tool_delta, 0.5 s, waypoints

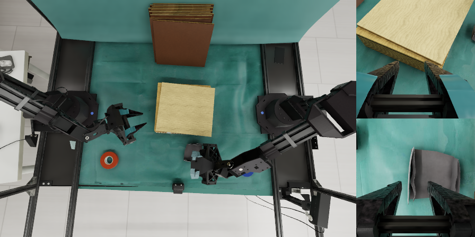R 103 740 -55, -44 90 4, 6 -2 100, 38. L -128 667 114, 80 50 34, 38 2 -92, 37. Camera 794, 2 98 17, 100 -2 0

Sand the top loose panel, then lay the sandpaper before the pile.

R507498494501503501499 L500500500500500500501
